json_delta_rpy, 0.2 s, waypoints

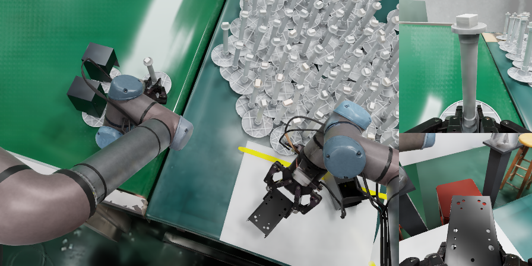R 383 -214 112, -53 37 -76, 58 82 0, 63. L 731 169 54, 85 -16 -50, -19 -98 0, 21. Camera 154 -44 1099, 38 5 -93, 13 -99 0

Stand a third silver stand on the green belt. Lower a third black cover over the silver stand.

{"right": {"position": {"x": -0.2, "y": 0.1, "z": 0.1}, "grip": 0.27}, "left": {"position": {"x": 0.0, "y": 7.4, "z": -0.2}, "rotation": {"roll": 0.0, "pitch": 0.0, "yaw": 0.7}, "grip": 0.00}}
